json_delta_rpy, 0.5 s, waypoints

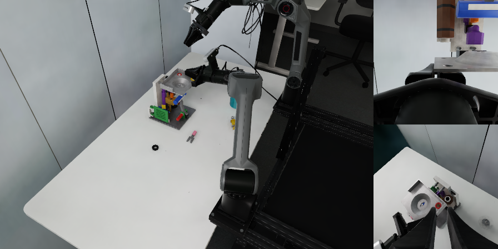R 433 -161 307, 37 63 -68, 70 -67 -24, 15. L 405 -119 198, 98 2 -17, -2 100 0, 4. Camera -106 758 851, 37 -63 -69, -86 -51 0

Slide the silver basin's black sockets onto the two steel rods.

{"right": {"position": {"x": -0.5, "y": 0.8, "z": 0.2}, "rotation": {"roll": 0.5, "pitch": -0.5, "yaw": -0.5}, "grip": 0.16}, "left": {"position": {"x": 10.6, "y": 1.7, "z": -6.0}, "rotation": {"roll": 0.9, "pitch": 0.5, "yaw": -0.2}, "grip": 0.00}}
